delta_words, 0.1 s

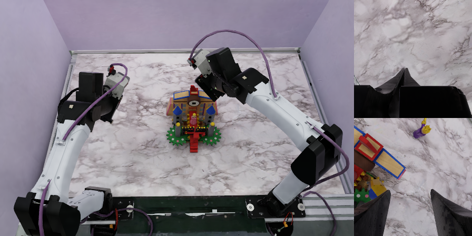R 141 717 544, -19 71 68, 71 -39 59, 56. L -224 739 453, 14 76 64, 88 21 -44, 0. Camera 944, 0 87 50, 100 0 0

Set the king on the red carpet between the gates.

R left 9 up 3 away 32 tipnear 3 cw 4 tipleft 9 open 1 L left 1 down 4 away 7 ccw 1 tipright 1
